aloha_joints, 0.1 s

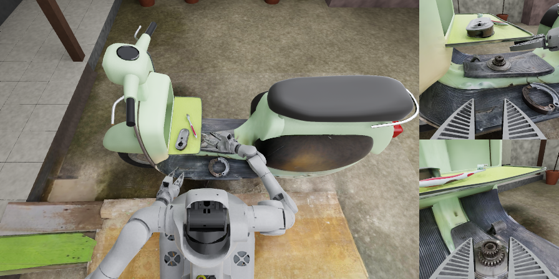R joints -39 -33 -26 -96 24 -22 27, 622 -11 186, 60 70 -38, 76 -65 0, 55. L joints 115 36 -3 -153 -27 22 18, 353 167 203, 84 -22 -50, -25 -97 1, 44. Camera -185 -4 1423, 54 -1 -84, -1 -100 1
[2.006, 0.634, -0.059, -2.663, -0.472, 0.384, 0.310, 0.37, -0.679, -0.583, -0.450, -1.681, 0.426, -0.379, 0.478, 0.46]

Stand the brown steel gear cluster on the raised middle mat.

[2.006, 0.634, -0.059, -2.663, -0.472, 0.384, 0.310, 0.37, -0.686, -0.595, -0.449, -1.688, 0.427, -0.394, 0.482, 0.47]
